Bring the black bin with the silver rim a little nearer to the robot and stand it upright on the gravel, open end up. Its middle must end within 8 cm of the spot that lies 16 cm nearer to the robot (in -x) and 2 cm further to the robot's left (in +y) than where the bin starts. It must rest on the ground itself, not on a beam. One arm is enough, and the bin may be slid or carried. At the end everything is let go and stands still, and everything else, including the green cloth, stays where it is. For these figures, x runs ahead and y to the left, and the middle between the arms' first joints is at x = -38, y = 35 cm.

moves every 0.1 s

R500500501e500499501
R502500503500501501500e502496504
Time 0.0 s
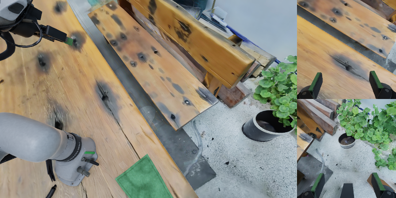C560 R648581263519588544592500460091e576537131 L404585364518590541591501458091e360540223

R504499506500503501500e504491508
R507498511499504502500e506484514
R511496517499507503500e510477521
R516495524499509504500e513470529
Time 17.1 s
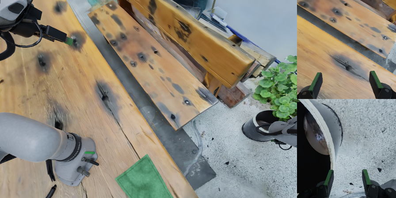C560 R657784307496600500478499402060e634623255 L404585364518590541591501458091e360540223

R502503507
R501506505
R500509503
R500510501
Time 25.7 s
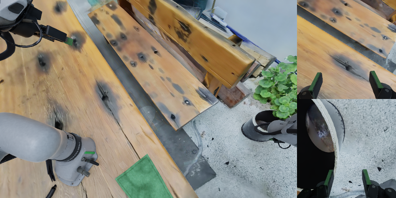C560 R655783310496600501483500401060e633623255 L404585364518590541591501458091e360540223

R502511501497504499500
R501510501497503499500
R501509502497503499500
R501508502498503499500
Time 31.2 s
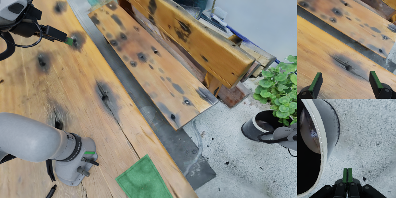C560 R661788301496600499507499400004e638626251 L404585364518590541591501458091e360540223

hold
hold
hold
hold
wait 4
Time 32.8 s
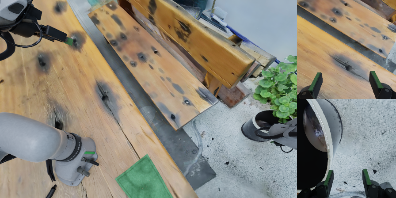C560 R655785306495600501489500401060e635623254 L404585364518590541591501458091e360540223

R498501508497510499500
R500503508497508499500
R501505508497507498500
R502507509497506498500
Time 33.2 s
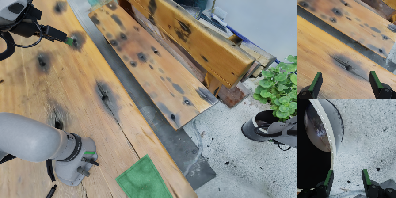C560 R654784308495600501484500401060e634623254 L404585364518590541591501458091e360540223

R502508508497505498500
R501509506497504498500
R501509503497504499500
R501509502498504499500
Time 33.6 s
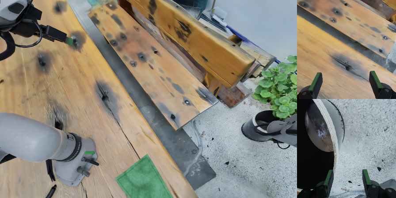C560 R654784309495600501483500401060e633624254 L404585364518590541591501458091e360540223

R502508501498504499500
R502508501498504499500
R502506503498503498500
R502504505
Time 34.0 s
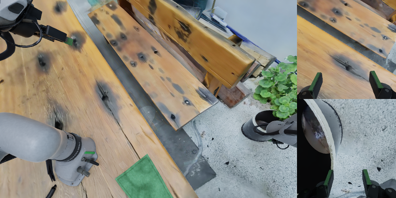C560 R654786309496600499481498402060e632626254 L404585364518590541591501458091e360540223

R501501506
R501500504
R502499501
R503499499
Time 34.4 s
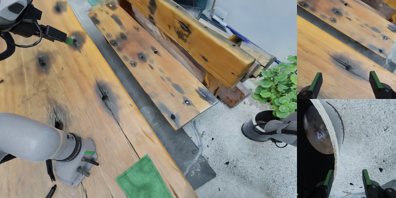C560 R654786310497600499480498402060e630627254 L404585364518590541591501458091e360540223

R502499498
R500500498
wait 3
R498501496
R497502493
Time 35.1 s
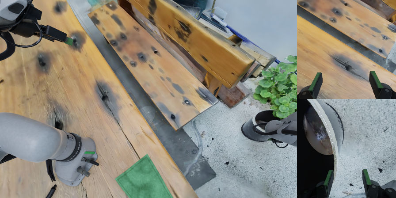C560 R655786310497600498480498402060e630627254 L404585364518590541591501458091e360540223

R496503491
R495503491
R496502494
R496502495
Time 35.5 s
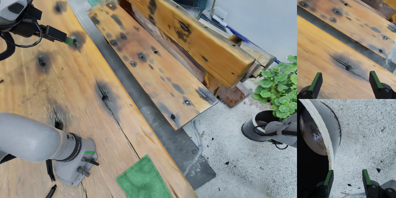C560 R654787308497600497480497402060e630627254 L404585364518590541591501458091e360540223

R495503493
R494503492
R494504490
R493504490
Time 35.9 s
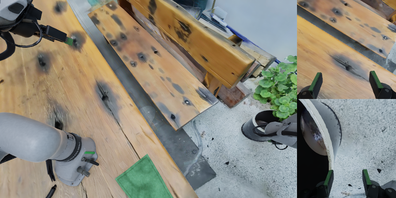C560 R654787308497600498480498402060e630627254 L404585364518590541591501458091e360540223

R494503490
R493503490
R494503490
R494503490
R494503490
R494503490
R494503490
R494503491
R494503490
R494503490
R494503491
R494503490
R493503491500500501490
R493503491500500501490
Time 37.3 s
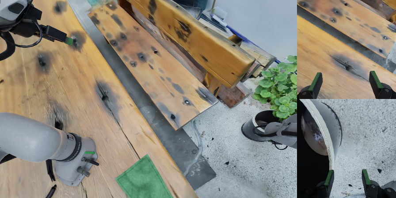C560 R654787308498600499480498402059e630627254 L404585364518590541591501458091e360540223

R493503490500499501483
R494505487500498501492
R495505487500496501485
R495506484499495501492
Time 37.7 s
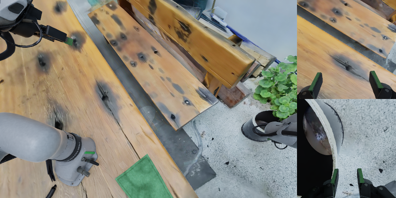C560 R654787309498600500480499402037e630627254 L404585364518590541591501458091e360540223

R496506484499493502486
R497506482499492502493
R497506482499493502494
R496507482499495501500
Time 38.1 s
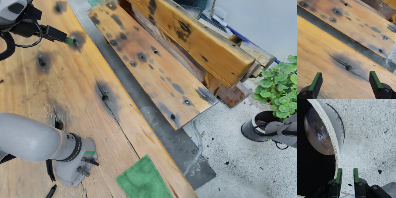C560 R655787309498600500483500401026e631627254 L404585364518590541591501458091e360540223

R495507483499496501500
R495507483499496501500
R495507483499496501500
R495507483499496501500
R495507483499496501500
R495507483499496501500
R495507483499496501500
R495507483499496501500
R495507483499496501500
R495507483499496501500
R495507483499496501500
R496501489499497501500
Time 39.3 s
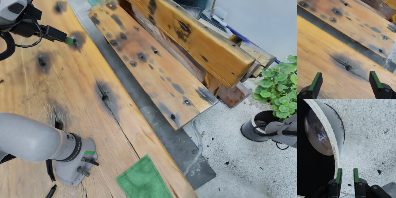C560 R655787309498600500484500401026e631627254 L404585364518590541591501458091e360540223

R497495495499498501500
R497494495499499501500
R497493498
R497492502499501501519
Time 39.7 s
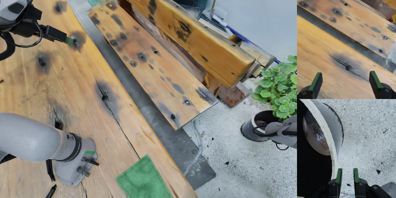C560 R654787308497600500484499401027e631627254 L404585364518590541591501458091e360540223

R495492504499502501519
R494494505499502501531
R493497507499502501521
R493498508500501500512
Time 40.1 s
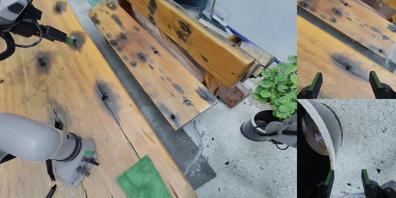C560 R654787308497600499482498402059e631626254 L404585364518590541591501458091e360540223

R493499508
R494500506
R495500505
R497500504
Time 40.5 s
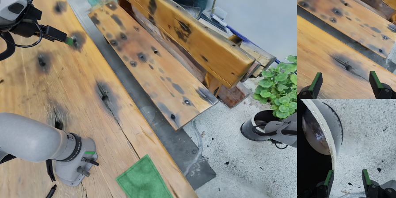C560 R653786309497600499482498402060e630626255 L404585364518590541591501458091e360540223

R497500504
R497500504
R497500504
R498501503
R499501501
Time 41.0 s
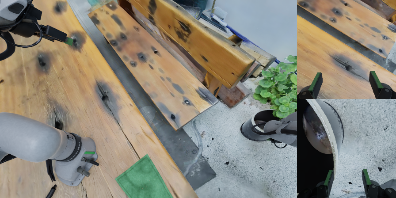C560 R653786310497600499482498402060e630626255 L404585364518590541591501458091e360540223

hold
R501501499
R502501499
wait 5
R499501497
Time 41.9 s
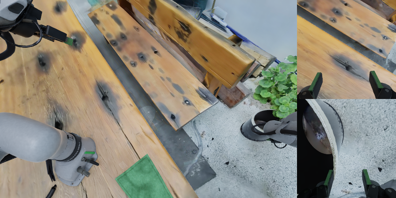C560 R653786310497600499482498402060e630627255 L404585364518590541591501458091e360540223

R498503494
R498503494
R497503493
R497503492
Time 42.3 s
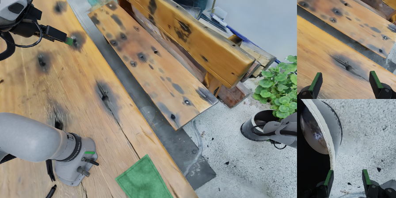C560 R652787309497600498482498402060e629627255 L404585364518590541591501458091e360540223

R497502493
R496503491
R496504489
R496504489
R495503489
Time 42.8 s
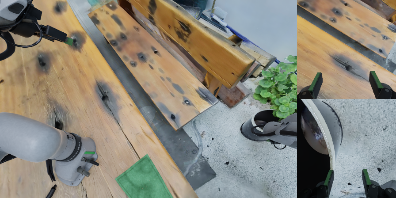C560 R652787309497600499482498402060e629627255 L404585364518590541591501458091e360540223

R495503489
R495503489
R495503489
R495503489
R495503489
R495503489
R495503489
R495503489
R495503489
R495503489
R495503489
R496503489500499501487
R496503488500497501487
